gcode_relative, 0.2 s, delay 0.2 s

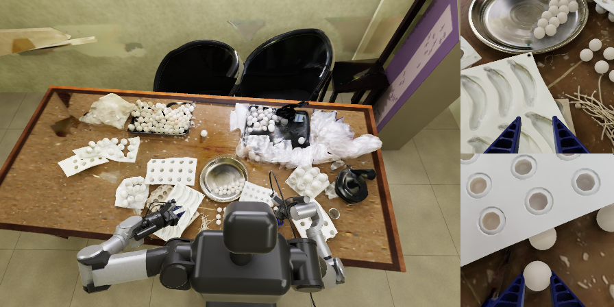R 315 -214 18, 31 38 -87, 78 -63 0, 24. L 276 298 135, 54 -58 -61, -73 -68 0, 31. Camera -90 9 1426, 48 3 -88, 1 -100 -2

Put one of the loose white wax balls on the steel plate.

T1 G91 G1 X1.0 Y1.1 Z22.2 A0.3 B-0.5 C0.1 S17.6
T2 G91 G1 X0.0 Y0.0 Z0.0 A0.0 B0.0 C0.0 S30.3
